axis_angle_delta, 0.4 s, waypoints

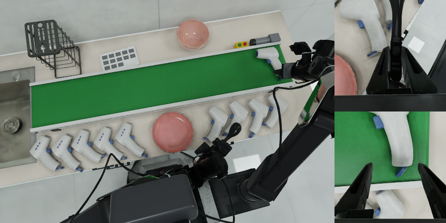R 398 -580 105, 45 -5 -89, -12 -99 0, 60. L 160 -224 106, 38 -64 -66, -85 -53 2, 15. Camera 148 -30 855, 24 -6 -97, -22 -97 0

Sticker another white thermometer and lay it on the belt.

right position: -11.3 3.9 -0.4; rotation: 0.03 0.07 -1.00 25.5; gripper: 5.4
left position: 0.0 0.0 0.0; gripper: 0.0
